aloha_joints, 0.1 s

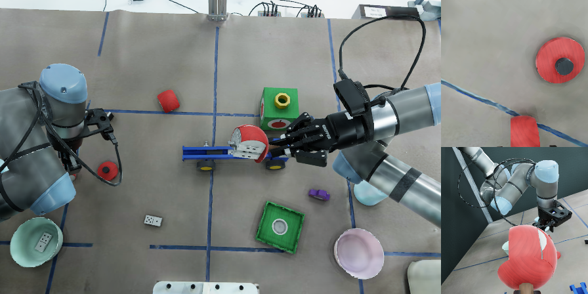R joints 44 -61 73 32 138 47, 398 -138 257, -22 94 -28, 93 10 -37, 16. L joints -39 -115 -101 -64 -115 10, 408 383 77, -24 39 -89, -85 -53 0, 49. Camera 195 -22 807, 35 0 -94, 2 -100 1
[-0.688, -2.010, -1.754, -1.119, -2.006, 0.176, 0.56, 0.772, -1.061, 1.274, 0.552, 2.416, 0.819, 0.18]

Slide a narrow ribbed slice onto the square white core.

[-0.684, -2.010, -1.740, -1.135, -2.008, 0.169, 0.56, 0.784, -1.009, 1.169, 0.738, 2.412, 1.083, 0.00]
